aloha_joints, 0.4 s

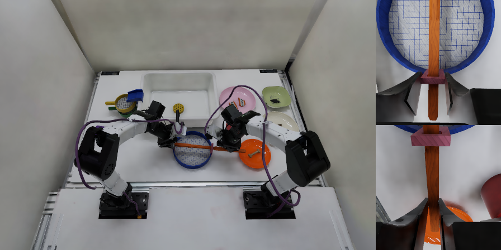R joints 31 87 54 -49 -14 -52, 217 -159 64, 0 27 -96, 99 -11 -3, 14. L joints -25 92 54 -35 40 64, 247 96 67, -6 -68 -73, -100 9 0, 32. Camera -201 36 959, 52 0 -85, -1 -100 0
[-0.429, 1.608, 0.939, -0.610, 0.701, 1.116, 0.37, 0.537, 1.516, 0.948, -0.859, -0.245, -0.904, 0.16]

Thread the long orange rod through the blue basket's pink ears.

[-0.435, 1.596, 0.919, -0.585, 0.712, 1.113, 0.29, 0.618, 1.563, 1.009, -0.831, -0.237, -0.822, 0.00]
